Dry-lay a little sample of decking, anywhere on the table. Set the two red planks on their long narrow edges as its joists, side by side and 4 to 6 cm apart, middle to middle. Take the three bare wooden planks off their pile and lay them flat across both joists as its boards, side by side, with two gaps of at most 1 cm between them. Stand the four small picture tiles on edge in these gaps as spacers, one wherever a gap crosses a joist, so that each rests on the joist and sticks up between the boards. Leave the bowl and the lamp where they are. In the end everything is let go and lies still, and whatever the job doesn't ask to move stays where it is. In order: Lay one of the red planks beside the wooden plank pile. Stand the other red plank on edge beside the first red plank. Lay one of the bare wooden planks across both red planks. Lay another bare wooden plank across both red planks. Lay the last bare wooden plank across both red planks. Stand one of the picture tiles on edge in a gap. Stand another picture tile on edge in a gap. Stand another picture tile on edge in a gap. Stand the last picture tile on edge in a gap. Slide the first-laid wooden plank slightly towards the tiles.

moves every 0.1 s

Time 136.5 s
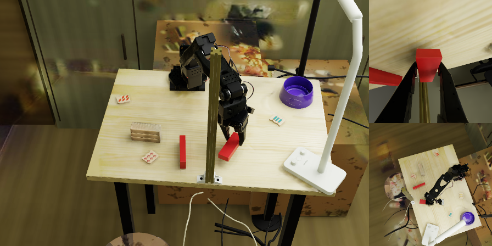C547 R529740453502600494587495452027

R488490498486513493490
R483491497484516491490
R482492496482518490490
R480494498481518490490
R479494499480519489490
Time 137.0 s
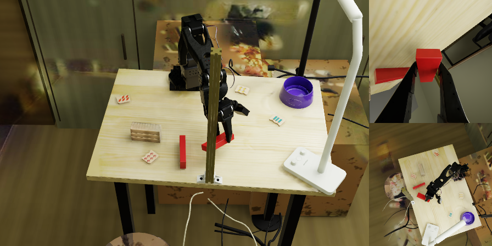C547 R520734450514589456565458436027

R477496499480520488490
R477497499480519488490
R477498501480518489490
R478499502480517489490
R480501503482515490490
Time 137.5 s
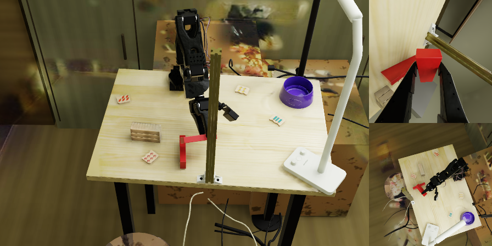C547 R510732449512561422531423444027

R482503504485513491490
R484503504486512491490
R486504504488510492490
R488505504490508494490
R490505504490507494490
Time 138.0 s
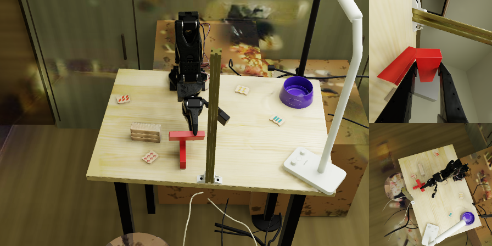C547 R503731450505534406509406467027

R492505502491505494490
R493505501493504495490
R496503501495503496490
R497503501496502497490
R498505500
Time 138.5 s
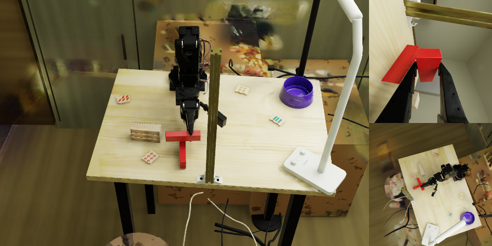C547 R501732450503523403501403477027

R498508500
R498505500
R498502500
hold
hold
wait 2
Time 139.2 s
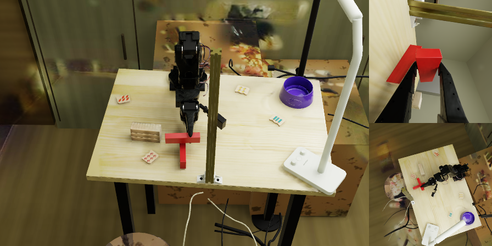C547 R501734450502523403501403477027

hold
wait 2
R501503500
R503506500500499500490
R502505500
R501503500
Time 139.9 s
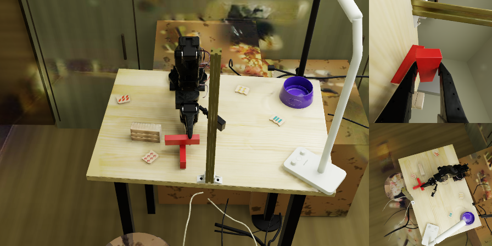C547 R501735450502523403500403477027

R501501500499499500515
R501501500500499500515
R501501500500499500512
hold
hold
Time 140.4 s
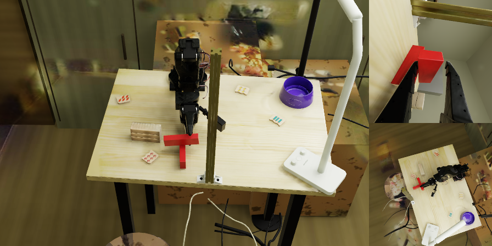C547 R501735450502522402500402478039

hold
hold
R501505501503499500500
R501509501506499500500
R500506508510500500500
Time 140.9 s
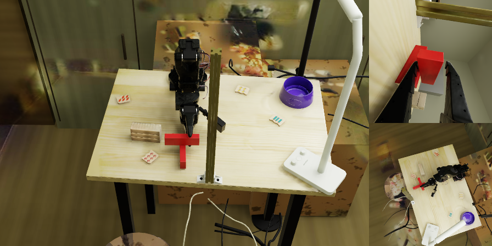C547 R501737451502527404501404473039

R500502515513500501500
R500496515513500500500
R500493513513500500500
R500489506512500500500
R500488503509500500500
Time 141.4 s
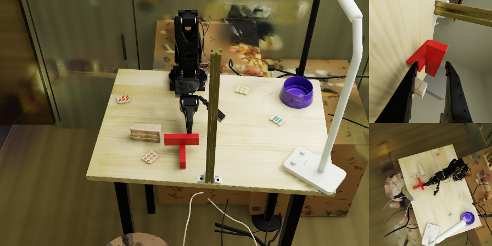C547 R501736457501552414501414448039

R500483502512500500500
R499484500512500501500
R499483497506499502500
R498489497512499502491
R497491496519500502491
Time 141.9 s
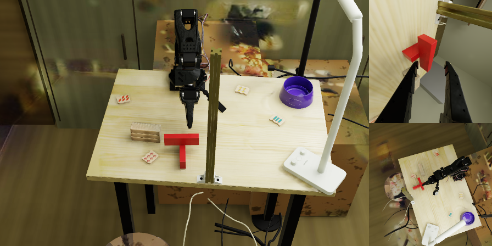C547 R501731457501568427502427432038

R495493494522501501489
R494495493523501501493
R494496493523501501500
R494497493522501500500
R494499493522501500500
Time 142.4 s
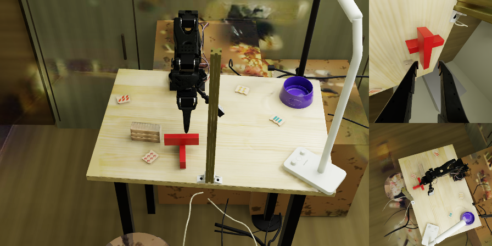C547 R498728454498594466502466406028

R494499494521500500500
R496500496518500499500
R496500496515500499500
R497500498511500499500
R498500499508500500500
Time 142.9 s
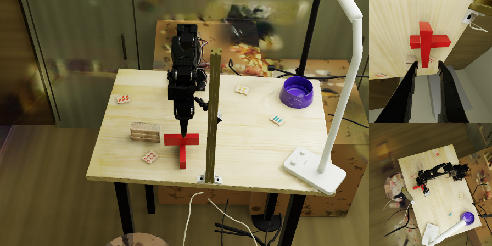C547 R497728452499600493502493400028

R499504501506500500500
R499508501504500500500
R499506502
R499503502
R499501501
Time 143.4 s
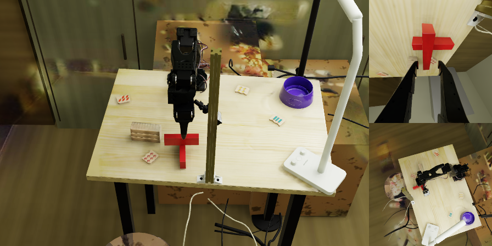C547 R497729452499600498502498400028

hold
R499502501
hold
hold
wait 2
R498503499500502500500
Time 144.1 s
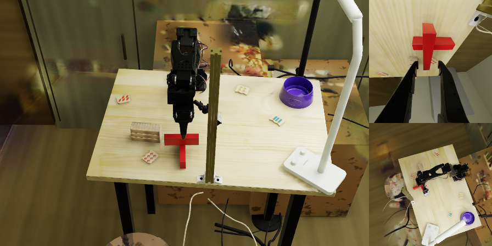C547 R497729452499600498502498400028

R497505498500503500500
R499508499
R500509500501501500500
R500508501
R500507500502501500500
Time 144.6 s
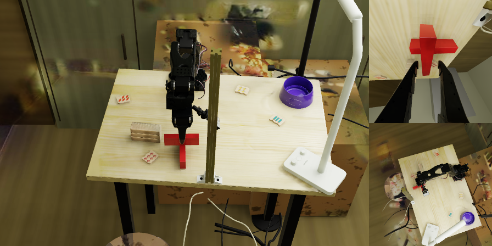C547 R496733452499600499500499400028

R501503498501500500493
R501499495500500500493
R501497495499500500485
R501499498500500500486
R501499499500500500488
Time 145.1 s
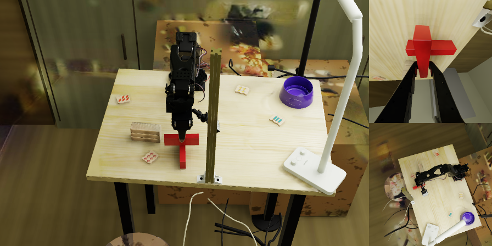C547 R496734450499600499500499400015

R501499500500500500490
R501499500500500500494
R501499500500500500494
R501497500500500500494
R500495500
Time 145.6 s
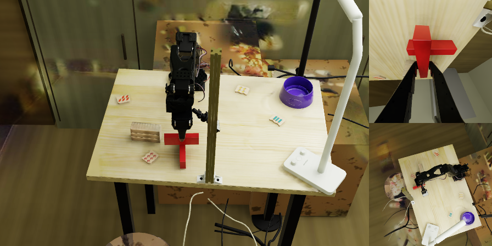C547 R496734451499600500500500400014

R500491499497501500490
R500487498495501500490
R502487499495491500490
R504489499496482501490
R506490498495476501490
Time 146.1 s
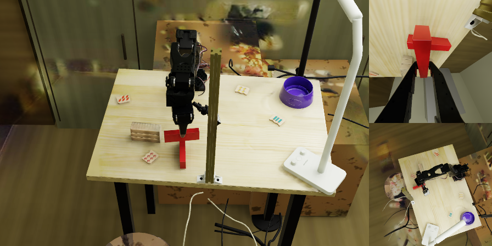C547 R497730450499600495516496401014

R509490496494472502490
R511492495494470502490
R511494495495469503490
R512498497497468503490
R513501498499468502490
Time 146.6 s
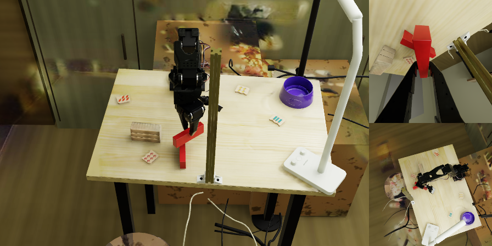C547 R502728449499600491567494426014

R513503498501468502490
R513504498501468502490
R512508499503468502490
R512509499504468502490
R511513498504471502490
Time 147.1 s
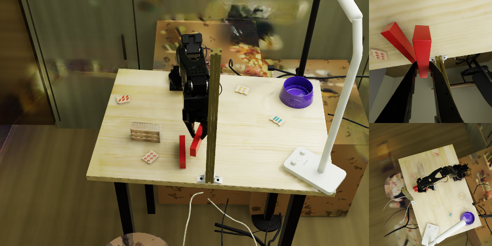C547 R507731448500600493596498471014

R510515498503473501490
R506517500503480501490
R503517501503486500490
R502512501502493500490
R502508501
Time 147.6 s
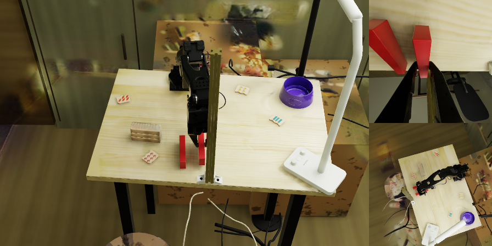C547 R510738448499600499600501502014

R501504500
R501502501
hold
hold
hold
R500504500
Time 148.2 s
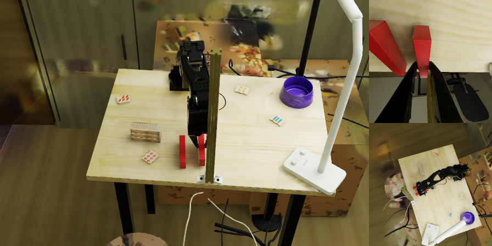C547 R510739448499600499600501502014

R499508500
R499506501
R499503501
R499501500501500500514
R499501500501500500510
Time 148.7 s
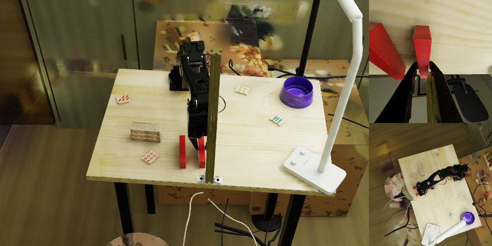C547 R510741449499600500600501502018

R499502501501500500507
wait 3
R500495498498500500500
R499491497497501500500
R498487497
R498484498
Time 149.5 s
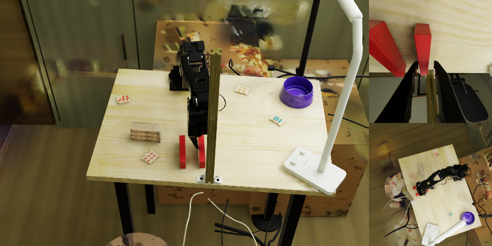C547 R510739448499600499600501503022

R493483499498510500500
R489483500498519500500
R481486502499527500500
R475490505500530500500
R471492506499534500514
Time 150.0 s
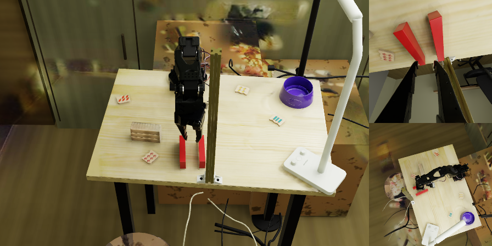C547 R502732448499600497595500469022

R469494507499535500514
R469495509499535500510
R470496511499535500500
R471496512499535500500
R471497514499535500500
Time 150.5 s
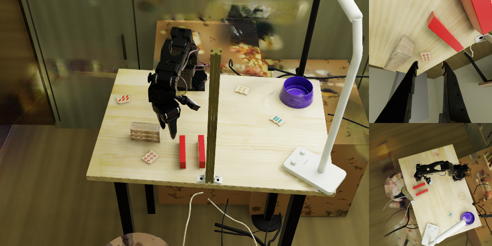C547 R485730454499600499553499415034

R473498515499535500500
R474499516500535500500
R479499515500531500500
R482500514499529500500
R488500510499523500500
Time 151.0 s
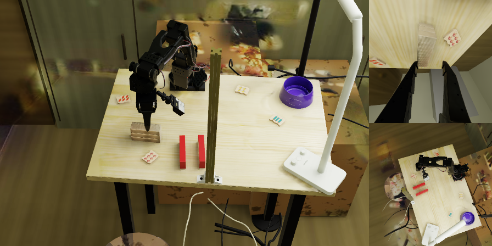C547 R474730462499600499498499400034

R492501506499517500500
R497505503501509500500
R499510503502503499500
R500507502
R500503502
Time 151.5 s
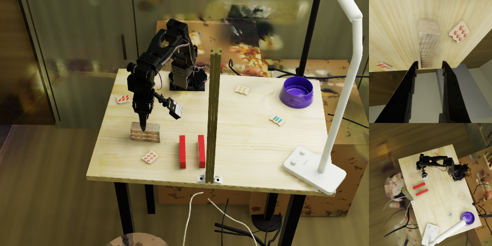C547 R473732463499600499488499401034

hold
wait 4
R501503501
R503504500
R503507501
R502509501501499500500
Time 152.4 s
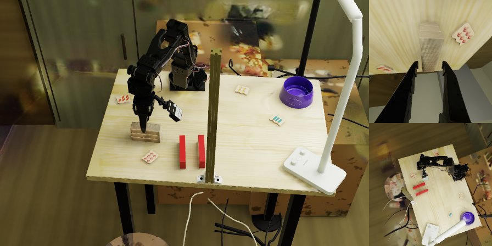C547 R473735463499600500486500401034

R501507501
R501506500
R501503497500499500495
R500499495500499500495
R500499496500499500495
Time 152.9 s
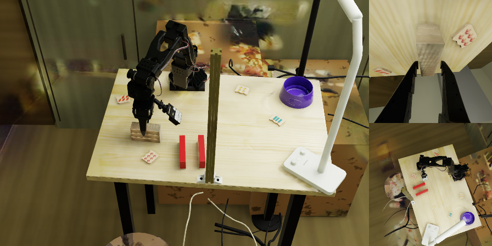C547 R473737462499600500486500401031

R501499497500499500489
R502499499500500500495
R502499499500499500489
R501499499500499500489
R501499499500499500489
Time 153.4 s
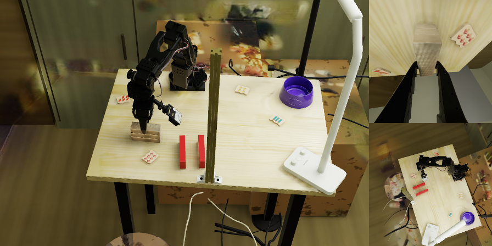C547 R473737462499600500486500401024

R501499499500499500495
R501499499500499500495
R500496499499500500495
R499494499498500501505
R499491499
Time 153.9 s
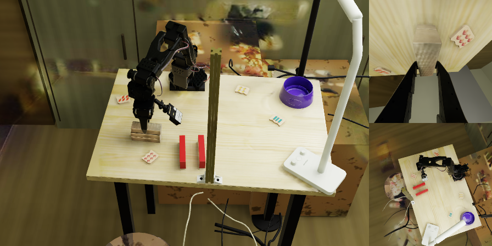C547 R473736462499600501487501401024

R499488500
R510487494
R522488489499498501500
R536493488500493500500
R544497490500491500500
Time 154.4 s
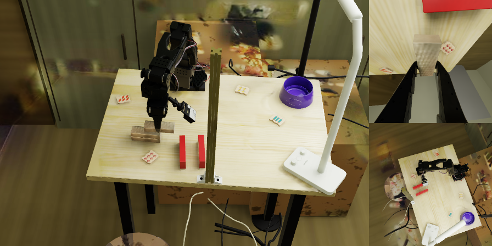C547 R484731458499600500492500400024

R545500493500490500500
R543502495499490500500
R533505498499494500500
R523508500
R510509502
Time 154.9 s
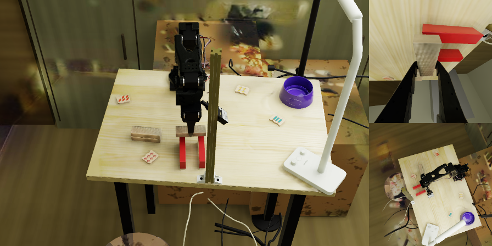C547 R502734457499600501503501400024

R503508502501500500500
R500504500
hold
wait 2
R498503499
R497506498499500500500
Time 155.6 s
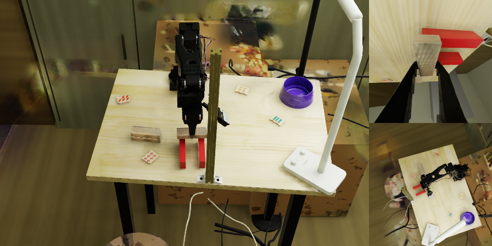C547 R502736457499600500503500400024

R497505500
R498503501
R498502501500500500514
R499502501500500500507
hold
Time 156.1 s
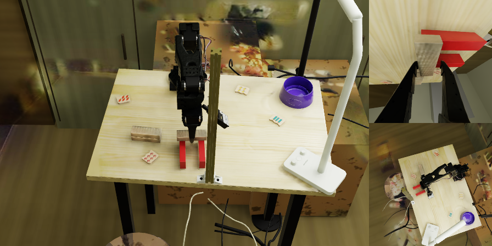C547 R502737457499600500503500400031

hold
hold
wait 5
R500496499
R500492499498500500500
R500488499
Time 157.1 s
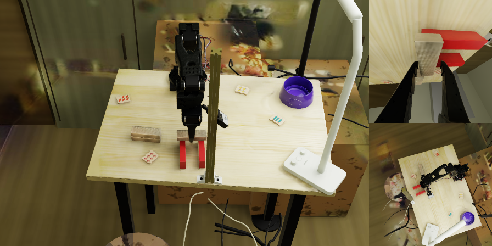C547 R502737457499600500502500400031

R500484500
R488485499
R475488498498502500500
R462494502499507500505
R455499507501510500505
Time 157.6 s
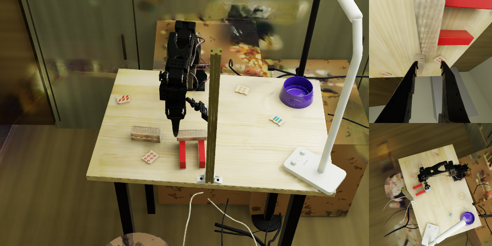C547 R490731458499600499497499400033

R456503512501510500500
R458505513500509500500
R470508512500506500500
R481510510
R492510506
